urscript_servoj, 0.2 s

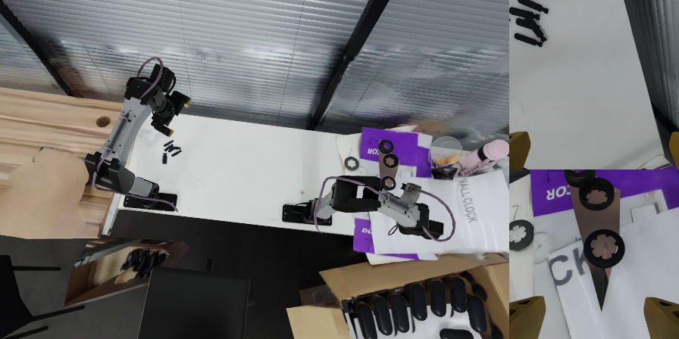R joints -100 91 64 -60 -47 -82, 74 -607 130, 72 -16 -68, -26 -97 -4, 67. L joints -15 81 86 -81 10 -80, 260 209 222, 19 -23 -95, 87 -41 27, 93. Camera -237 -35 1199, 32 -4 -95, 8 -99 7
servoj([-1.7377, 1.5851, 1.1144, -1.0471, -0.8172, -1.4305]) # right
rq_move(74) # right
servoj([-0.2626, 1.4104, 1.5034, -1.4130, 0.1819, -1.3962]) # left
rq_move(2) # left

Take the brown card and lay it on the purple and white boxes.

servoj([-1.7454, 1.5666, 1.1403, -1.0564, -0.8276, -1.4522]) # right
rq_move(73) # right
rq_move(1) # left
